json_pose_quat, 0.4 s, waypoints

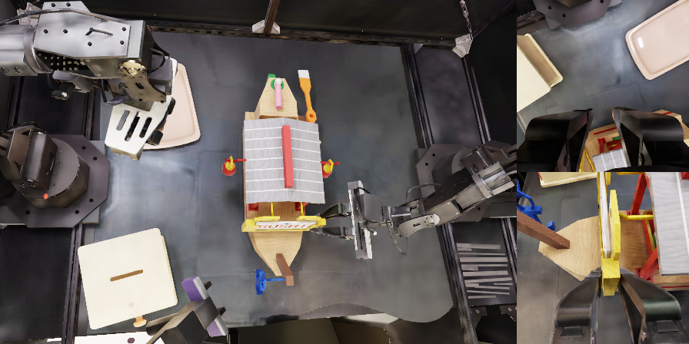R -120 -61 112, 0 85 -52, 100 0 0, 13. L -4 249 290, 2 1 -100, 95 -32 1, 18. Camera -255 197 861, 31 -18 -93, -4 -98 18
{"right": {"position": [-0.120, -0.061, 0.112], "rotation": [0.345, -0.618, -0.616, -0.345], "gripper": 0.013}, "left": {"position": [-0.004, 0.249, 0.290], "rotation": [0.001, 0.811, 0.585, 0.011], "gripper": 0.018}}

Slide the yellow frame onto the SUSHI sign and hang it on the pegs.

{"right": {"position": [-0.113, -0.062, 0.112], "rotation": [0.347, -0.619, -0.614, -0.346], "gripper": 0.000}, "left": {"position": [-0.005, 0.249, 0.290]}}
